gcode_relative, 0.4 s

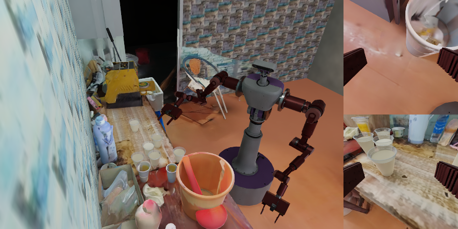R 564 -564 148, 91 0 -40, -1 -100 0, 92. L 523 394 -263, 59 -1 -81, -1 -100 1, 92. Base. Head 0 38. Camera 1661 459 1240, -63 -53 -56, -65 76 0

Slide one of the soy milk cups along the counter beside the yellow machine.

T1 G91 G1 X0.0 Y0.2 Z0.3
M100 (base) 9.4 14.5 1.7
